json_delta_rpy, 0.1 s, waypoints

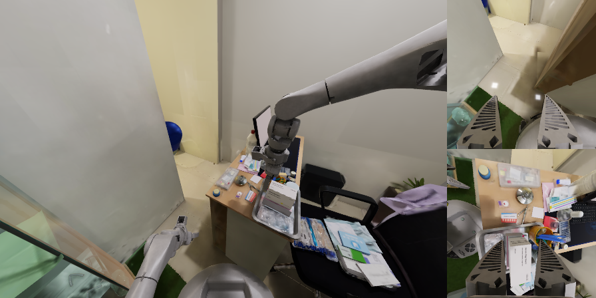R 499 -212 164, 22 -14 -96, 81 -53 26, 92. L 416 237 -217, 46 1 -89, 0 -100 -2, 119. Base. Camera 49 24 642, 84 0 -54, 0 -100 1

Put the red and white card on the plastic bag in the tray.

{"right": {"position": {"x": 2.0, "y": 10.0, "z": -2.0}, "rotation": {"roll": -0.3, "pitch": -0.1, "yaw": -0.1}}, "left": {"position": {"x": 0.1, "y": 0.0, "z": 0.2}}, "base": {"forward": -0.8, "left": -0.7, "turn_left": 0.0}}
